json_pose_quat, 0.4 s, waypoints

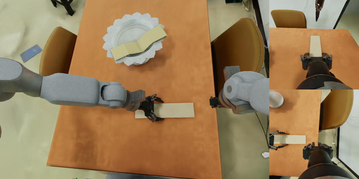R 389 -371 91, 14 1 -99, 6 -100 0, 19. L 384 -151 6, 4 -61 -79, -100 -6 0, 84. Camera 159 -186 849, 36 20 -91, 8 -98 -18
{"right": {"position": [0.389, -0.371, 0.091], "rotation": [0.001, -0.997, -0.029, -0.070], "gripper": 0.019}, "left": {"position": [0.384, -0.151, 0.006], "rotation": [0.222, 0.689, -0.648, 0.237], "gripper": 0.084}}

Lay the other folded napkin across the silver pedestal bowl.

{"right": {"position": [0.388, -0.371, 0.091], "gripper": 0.020}, "left": {"position": [0.385, -0.154, 0.006], "rotation": [0.223, 0.688, -0.648, 0.238], "gripper": 0.085}}
